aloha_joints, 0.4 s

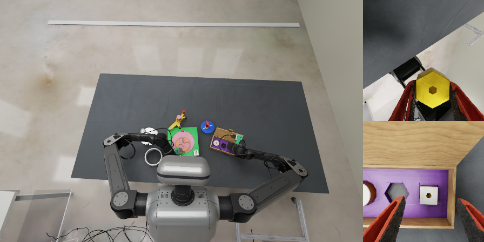R joints 14 114 -40 -50 -87 96, 345 -344 81, 36 -14 -92, -29 -96 3, 59. L joints -16 151 -57 -12 60 -66, 195 28 125, -56 -48 -67, -8 -78 63, 35. Camera 78 5 1225, 37 1 -93, 3 -100 0
[-0.287, 2.636, -0.991, -0.216, 1.049, -1.152, 0.36, 0.248, 1.984, -0.692, -0.869, -1.511, 1.672, 0.61]

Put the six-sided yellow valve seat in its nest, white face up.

[-0.164, 2.491, -1.024, -0.641, 0.842, -1.326, 0.29, 0.248, 1.984, -0.692, -0.869, -1.511, 1.672, 0.62]
